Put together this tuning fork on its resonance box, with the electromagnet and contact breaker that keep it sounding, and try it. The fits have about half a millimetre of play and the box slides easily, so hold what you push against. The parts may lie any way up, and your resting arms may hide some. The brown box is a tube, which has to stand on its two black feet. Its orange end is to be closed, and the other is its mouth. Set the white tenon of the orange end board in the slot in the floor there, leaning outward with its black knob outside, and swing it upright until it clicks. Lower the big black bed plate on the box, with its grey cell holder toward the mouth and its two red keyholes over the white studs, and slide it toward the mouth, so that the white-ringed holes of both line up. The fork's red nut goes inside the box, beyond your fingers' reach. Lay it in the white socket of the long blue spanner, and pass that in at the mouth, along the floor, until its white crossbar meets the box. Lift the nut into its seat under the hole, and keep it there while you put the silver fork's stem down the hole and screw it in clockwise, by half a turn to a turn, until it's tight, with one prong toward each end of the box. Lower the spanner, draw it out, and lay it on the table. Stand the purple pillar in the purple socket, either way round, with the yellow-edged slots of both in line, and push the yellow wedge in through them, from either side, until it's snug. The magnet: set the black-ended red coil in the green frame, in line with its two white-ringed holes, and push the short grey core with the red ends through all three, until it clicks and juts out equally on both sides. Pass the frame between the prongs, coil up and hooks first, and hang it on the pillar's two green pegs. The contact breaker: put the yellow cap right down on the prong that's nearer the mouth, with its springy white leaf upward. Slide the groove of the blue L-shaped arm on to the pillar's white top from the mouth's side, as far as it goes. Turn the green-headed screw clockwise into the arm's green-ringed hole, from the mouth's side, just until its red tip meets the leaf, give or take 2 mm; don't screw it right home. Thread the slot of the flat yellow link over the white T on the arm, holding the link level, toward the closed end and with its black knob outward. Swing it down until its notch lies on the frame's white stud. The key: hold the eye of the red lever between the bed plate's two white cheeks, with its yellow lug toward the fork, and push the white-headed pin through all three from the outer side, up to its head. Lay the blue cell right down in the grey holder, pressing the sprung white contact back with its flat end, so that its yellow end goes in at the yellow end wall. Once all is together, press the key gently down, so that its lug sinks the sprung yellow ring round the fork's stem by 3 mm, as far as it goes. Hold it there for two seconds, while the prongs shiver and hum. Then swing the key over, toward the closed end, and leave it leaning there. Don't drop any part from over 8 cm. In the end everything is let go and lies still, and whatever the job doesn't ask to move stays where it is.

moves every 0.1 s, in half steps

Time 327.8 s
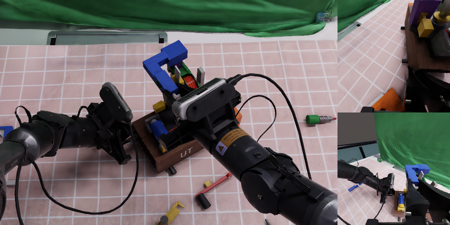C560 R501653347444527578581500558024 L482708356561569538551501414007

R502500502498500500521
R498500500498500500512
R492498495
R492496495
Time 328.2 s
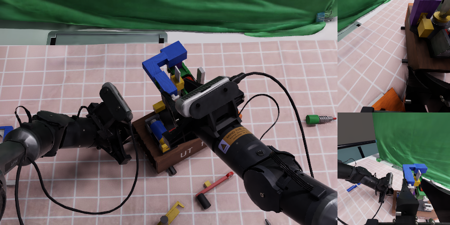C560 R502653347445528579582500557040 L482708356561569538551501414007

R492496497
R494496496
R494494498
R503492488
